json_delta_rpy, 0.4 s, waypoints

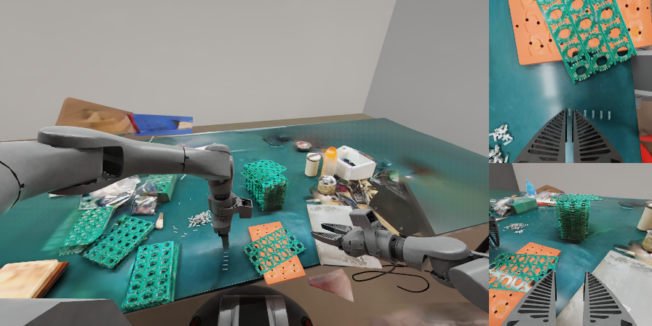R 256 -244 87, 70 49 -53, 57 -82 0, 52. L 241 95 25, 0 -1 -100, -100 -9 0, 10. Base. Camera -237 27 654, 86 0 -50, 0 -100 0

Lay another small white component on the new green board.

{"right": {"position": {"x": 0.0, "y": -0.1, "z": -0.1}, "rotation": {"roll": -0.1, "pitch": 0.0, "yaw": 0.0}, "grip": 0.45}, "left": {"position": {"x": 0.1, "y": 2.5, "z": -3.1}, "rotation": {"roll": 0.2, "pitch": -0.1, "yaw": 0.0}, "grip": 0.09}}
